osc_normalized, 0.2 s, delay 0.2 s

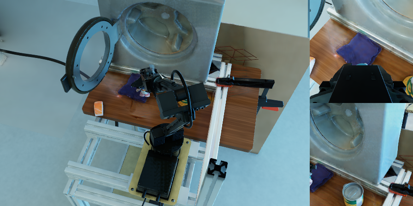R 186 125 123, 51 35 -79, 56 -83 -1, 31. Camera -451 -95 966, 55 16 -82, 27 -96 0

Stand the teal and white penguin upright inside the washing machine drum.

[0.116, -0.017, 0.112, 0.007, -0.013, -0.065, 1.00]
